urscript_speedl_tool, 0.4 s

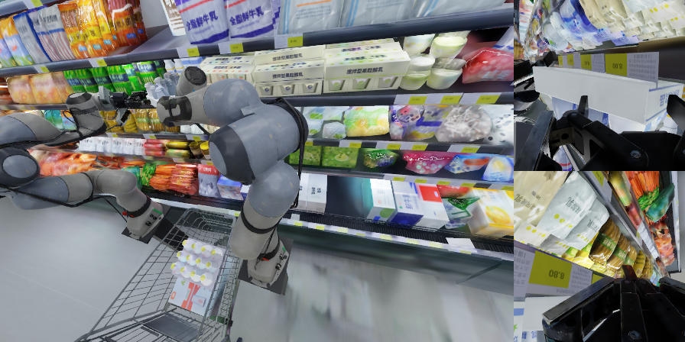R -450 459 802, -60 62 50, -66 -3 -75, 0. L -606 417 894, 95 22 23, -26 12 96, 88. Camera 442, -14 76 63, 98 18 0

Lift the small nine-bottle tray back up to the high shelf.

speedl(in_tool([-0.016, 0.004, 0.014, 0.01, -0.02, 0.00]), a=5) # right
rq_move(255) # right
speedl(in_tool([0.003, -0.025, 0.018, 0.04, 0.00, 0.00]), a=5) # left
rq_move(0) # left
